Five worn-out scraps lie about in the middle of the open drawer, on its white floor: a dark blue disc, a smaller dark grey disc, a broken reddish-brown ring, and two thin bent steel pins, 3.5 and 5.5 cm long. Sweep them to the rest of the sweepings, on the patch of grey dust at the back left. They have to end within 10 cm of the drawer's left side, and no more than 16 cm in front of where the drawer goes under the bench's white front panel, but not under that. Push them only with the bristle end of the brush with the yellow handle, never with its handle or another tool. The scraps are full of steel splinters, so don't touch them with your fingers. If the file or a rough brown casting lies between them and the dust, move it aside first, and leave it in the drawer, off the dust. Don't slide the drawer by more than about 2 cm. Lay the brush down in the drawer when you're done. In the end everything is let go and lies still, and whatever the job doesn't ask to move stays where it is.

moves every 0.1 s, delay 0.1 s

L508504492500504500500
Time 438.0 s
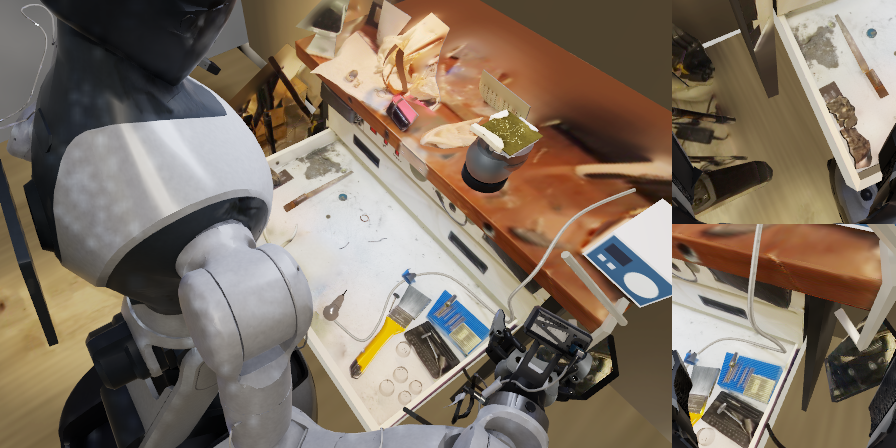C555 R580652316553528581583506444121e479674270 L430650479580559514517500402121e353650407

L515508485500507501500
L529515471501514502500e491489501
L539521460501519502500e489486506
L543527453500521504500
L544526453501521503500
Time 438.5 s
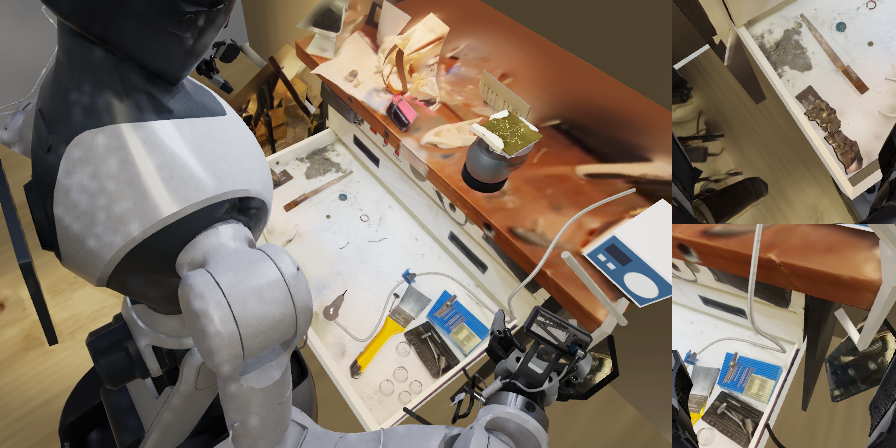C555 R580652316553528581583506444121e479674270 L445659464579561495492502400121e352648410

L545523453501522502500e503495528
L545522453501522502500e505493537
L543525453501522503500
L544523453500522502500
L544523454500522503500
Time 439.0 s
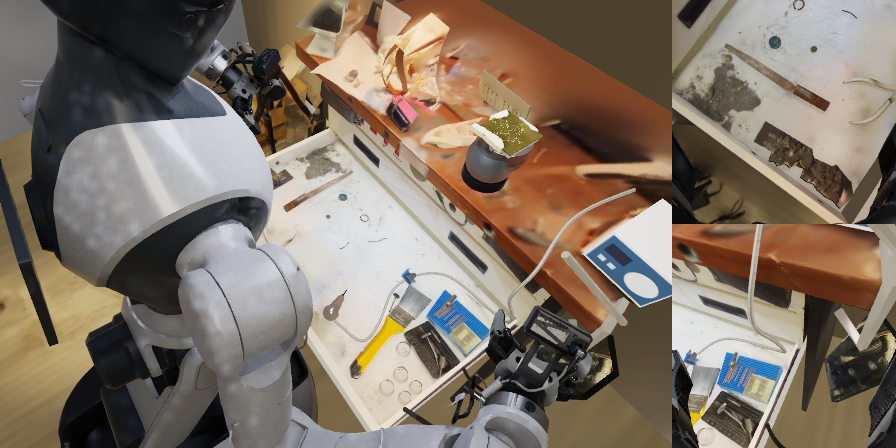C555 R580652316553528581583506444121e479674270 L469671442569564467455503411121e359648426

L544523454501522503500e539500553
L543523455502522502500e547502548
L542523457502522503500
L533517467501516502500
L525510477501511500500
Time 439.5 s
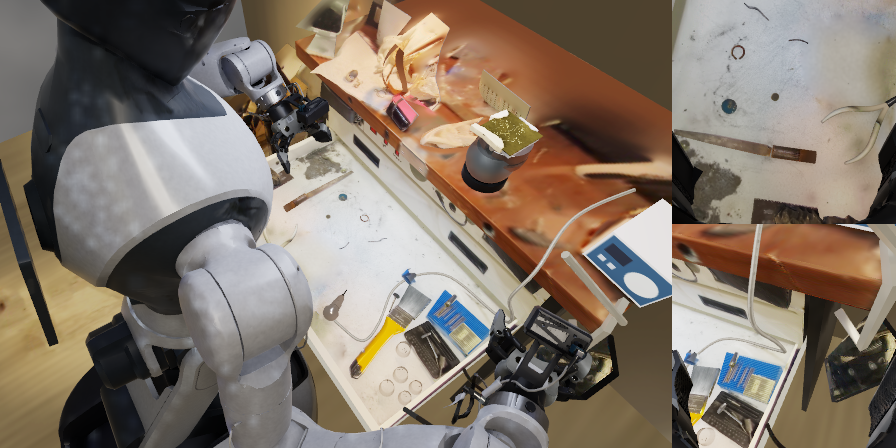C555 R580652316553528581583506444121e479674270 L490682421550568447427501432121e378651445

L512505489500505500500
L505500497e505498505
Le500496505
hold
hold
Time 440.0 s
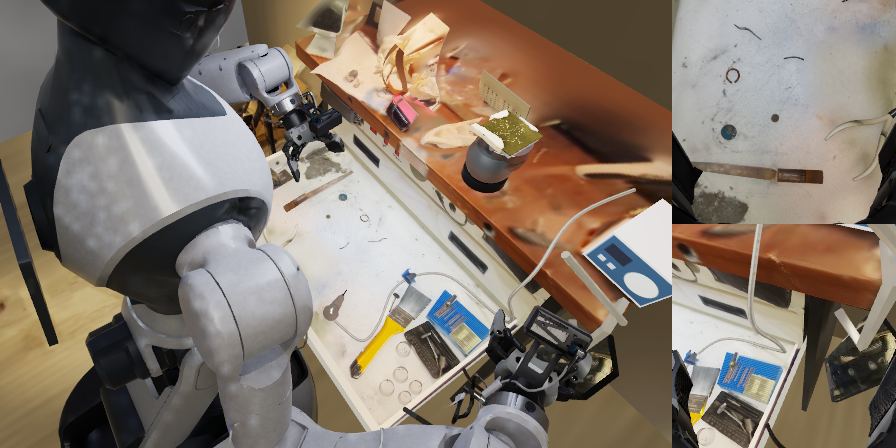C555 R580652316553528581583506444121e479674270 L493683418548568445424501435121e386653447

hold
L497507503504507500486
L494512505508513500486
L491521509514523499478
L488528512519532498485e523424560
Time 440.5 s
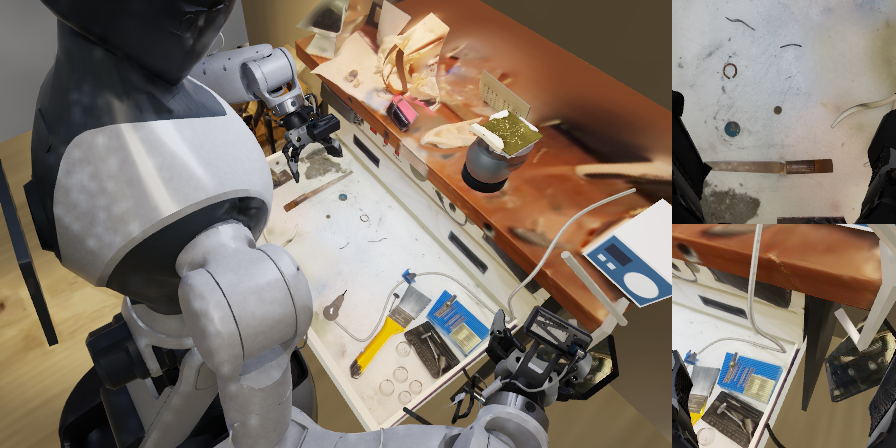C555 R580652316553528581583506444121e479674270 L492688418538573443412509453102e390647452

L483533519522535500478
L479536521525540500485e545416543
L475542527528545499478e550426530
L472545532531549500484e549440519
L470546533532551500477e547457510
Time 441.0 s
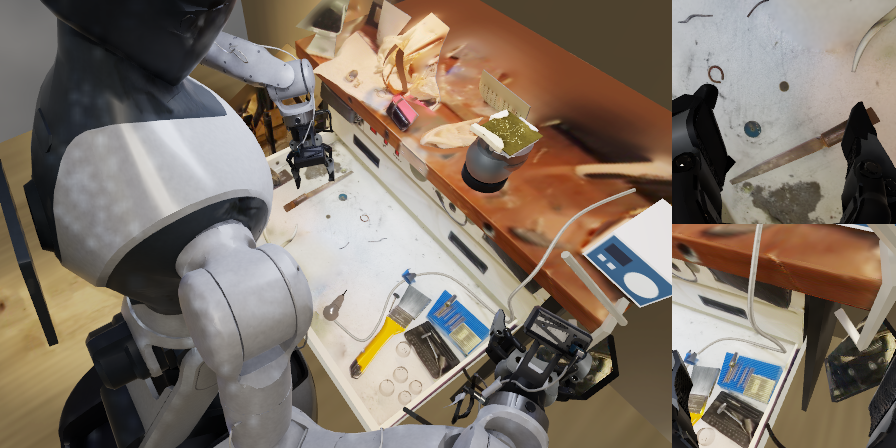C555 R580652316553528581583506444121e479674270 L488701423514589456403520510068e405622468

L473543530531550500485e544470504
L477539524528546500482e541478499
L481534517524541500488
L487523509516529500493
L491515504510519500500
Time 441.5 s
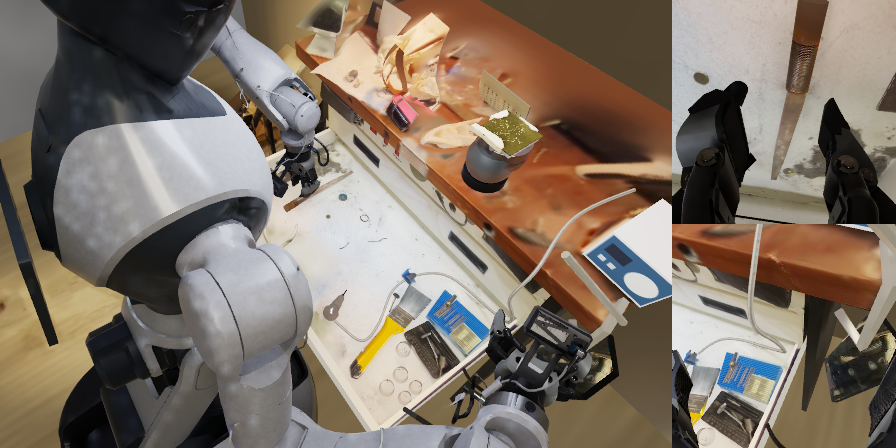C555 R580652316553528581583506444121e479674270 L479718432498600497436501577043e422611470

L495508501505509500500e515492497
L497502498e509493498
hold
hold
hold
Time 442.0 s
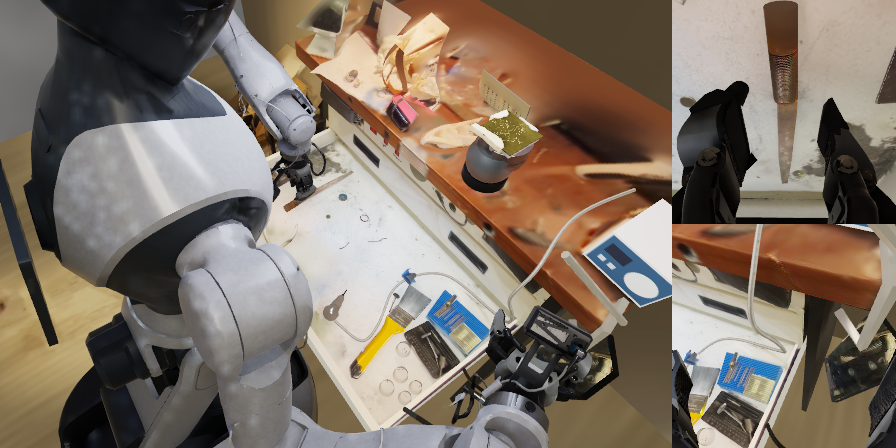C555 R580652316553528581583506444121e479674270 L478720432498600501443498582043e428610468

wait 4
L500509499
L500517499
L499523500
L499524501e515507494
L499518501e515501495
L499510502
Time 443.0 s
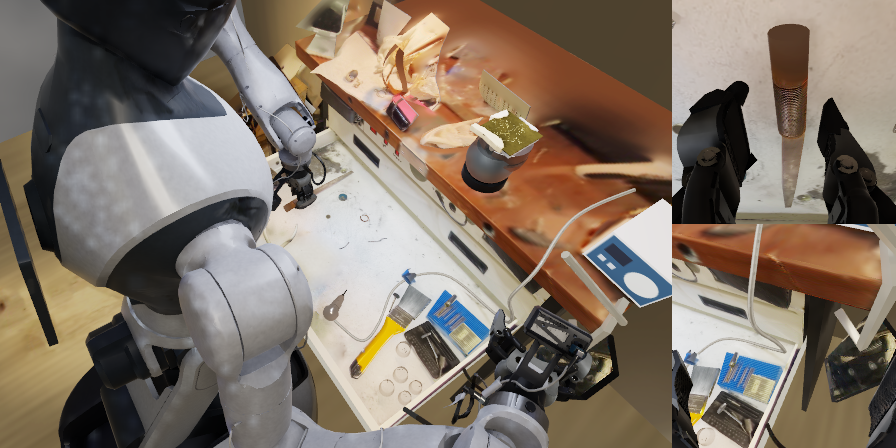C555 R580652316553528581583506444121e479674270 L478730432498600501443498582043e431613467

L501504502
L500502501
hold
hold
L500501501500499500460
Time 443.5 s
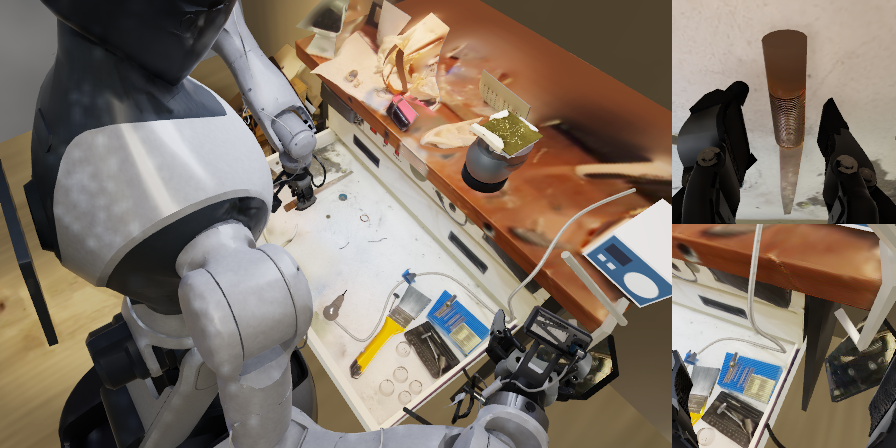C555 R580652316553528581583506444121e479674270 L478731432498600501443498582043e433613466

L500501501500499500460
L500500500500500500472
L500500500500500500480
L500500500500500500480
L500500500500500500480
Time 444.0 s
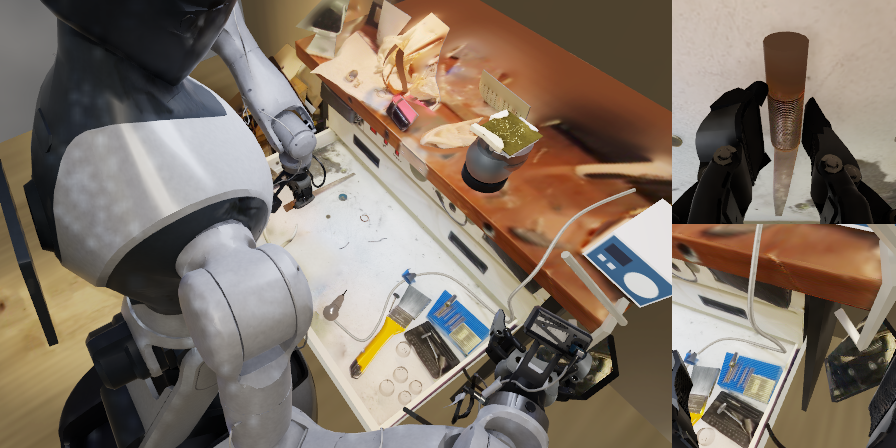C555 R580652316553528581583506444121e479674270 L478731432498600501442498582021e433612467

L500494500
L500489500
L502482497500495500490
L504478492500490500490e500488501
L510484480499479499490e500506499
L513492473500469500490
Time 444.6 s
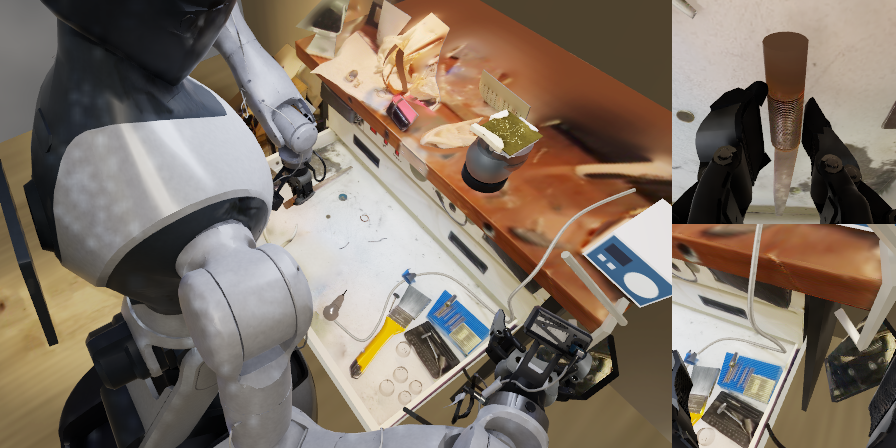C555 R580652316553528581583506444121e479674270 L480723430497600502429497570021e432613467

L512498463499464500490
L512500461498462499490
L513501459499459500490e521520486
L512500459499458501490e526517484
L512500462500461501490
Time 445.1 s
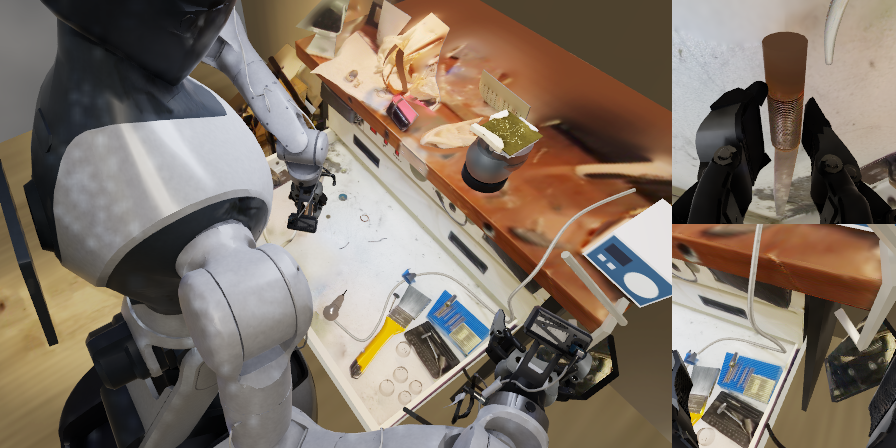C555 R580652316553528581583506444121e479674270 L486723413499600499400499506021e435626462

L512501464499464501490
L509508472499473501490
L507514479499482500490
L502516490500491500490
L500516495
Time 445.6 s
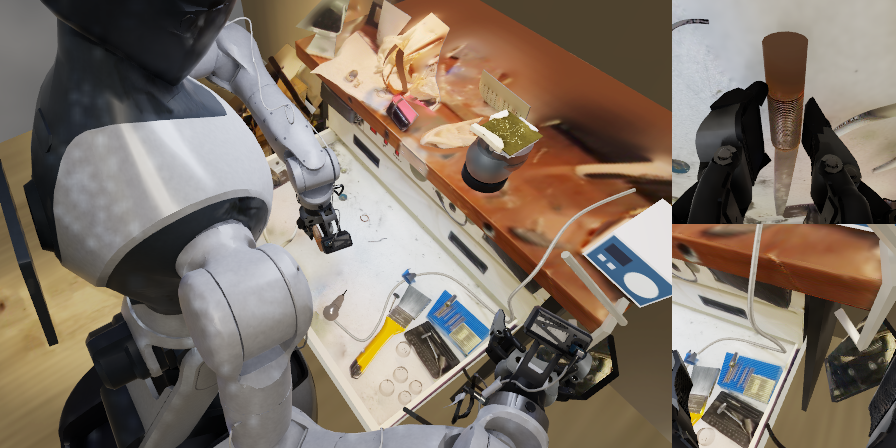C555 R580652316553528581583506444121e479674270 L489727401499600498407498463021e442634455

L500512499
L499507499
L500502499
hold
hold
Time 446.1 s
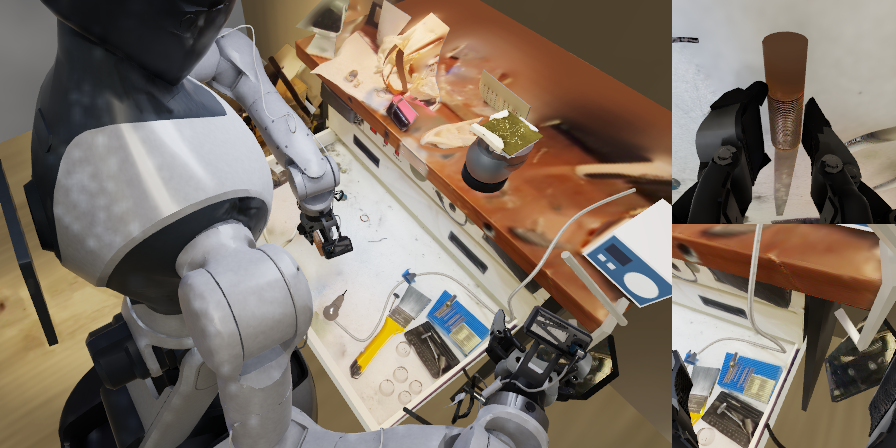C555 R580652316553528581583506444121e479674270 L489730401499600498407498463021e442636454

hold
L500500499500500500514
L500500499500500500512
L500500500500500501510
hold
hold
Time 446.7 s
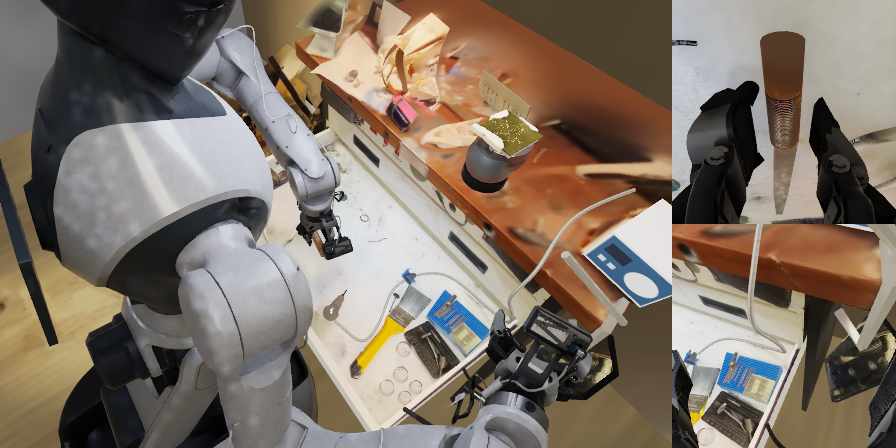C555 R580652316553528581583506444121e478674270 L489731401498600498407498463032e442636454

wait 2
R496509502497500502489 L500493500
R493519505494501504489 L500486500
R485537510490501508483e478494488 L499474506497497496513
R478549514486501511489e472491483 L496465513495493493513
R471557514483501513484 L491464530491486485524
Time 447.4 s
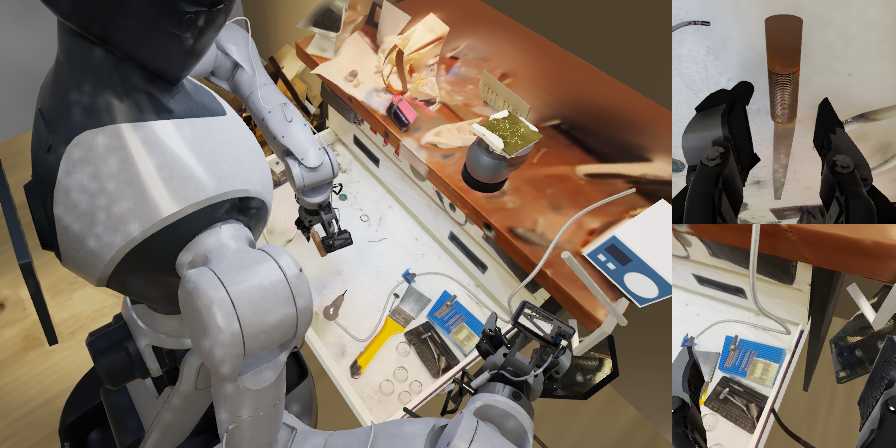C555 R575666319551544574581506441102e472673268 L488721403503600495409500459043e432631459

R469554514484501513489 L488467541486481478518
R466553513484501513484e477490488 L481469551484477477526
R463551512484501513488e478487483 L479469551483476476517
R457550509483500513484 L478470552484476476525
R454546508483500513489 L477471553484475477518
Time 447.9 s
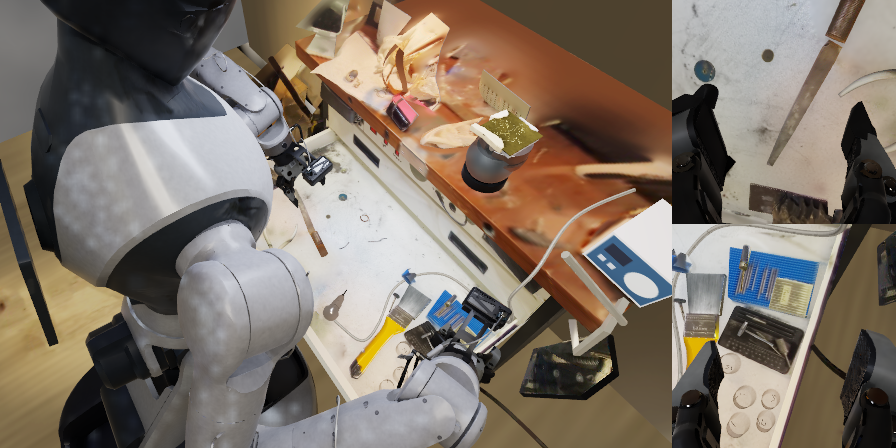C555 R559695324540575553577505436078e461668263 L482704425552582477437518425082e391616467

R451542506485501513485e483486487 L477472552484475477526
R449539505486501512489e486483482 L476473552484476477518
R446538501484499512485 L476475553484476478522
R444536501485500513490 L477476553484476479514
R445533500486501512488e493488489 L482483539488483484508
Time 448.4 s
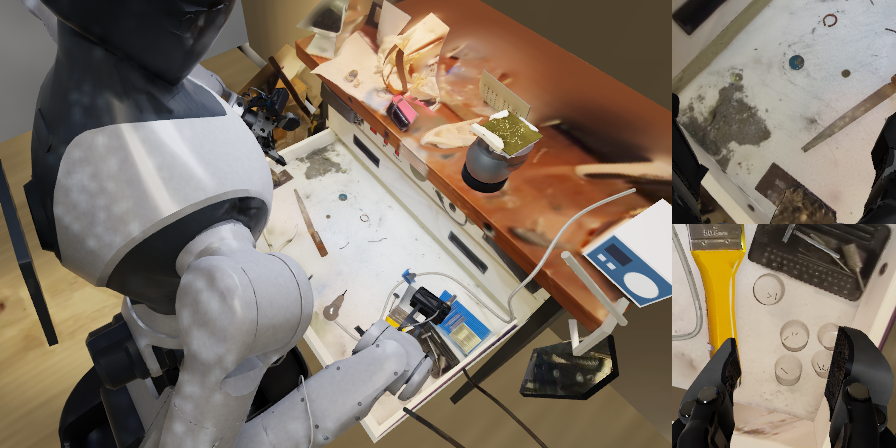C555 R533717324523593527574502433055e454663258 L473688451590542488483509402119e366602458

R445530500487500511493e497488486 L485491527492488490500
R457523498489499508500 L492496513496494495500
R470515500494499506500 L495501504e503496502
R485508501497500504500e504497494 Le503496502
R494503500e506498494 L499502499
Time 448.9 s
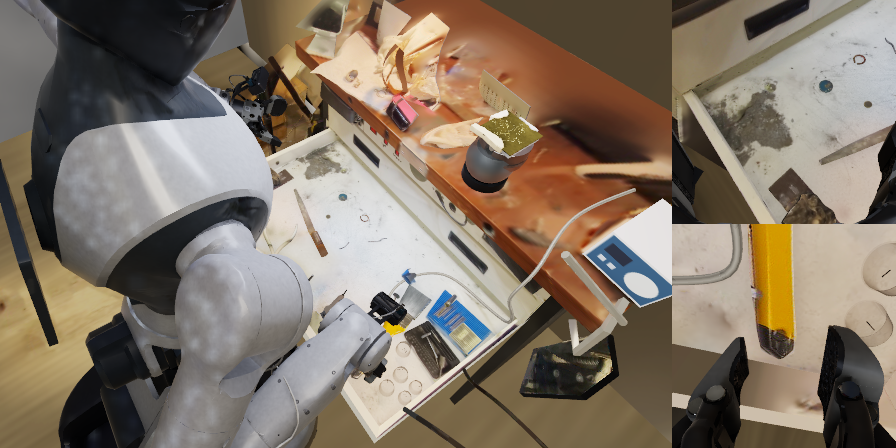C555 R515728323510599513573501431049e452660256 L469686457594533495493503400120e364599457

hold
hold
hold
hold
R500502502
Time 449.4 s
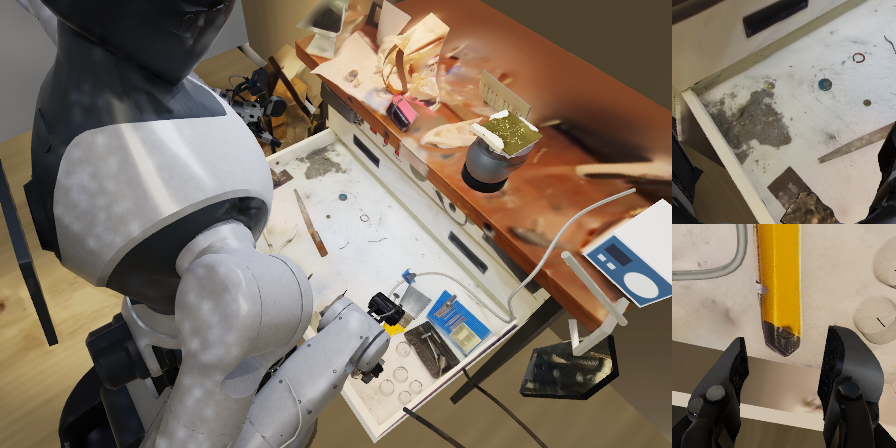C555 R515728323510599512573501432049e454660254 L469686457594533495493503400120e365599457

R501505503500499500500
R501506504e511498492
R501504503500498499500e514496489
R501505501
R500506501
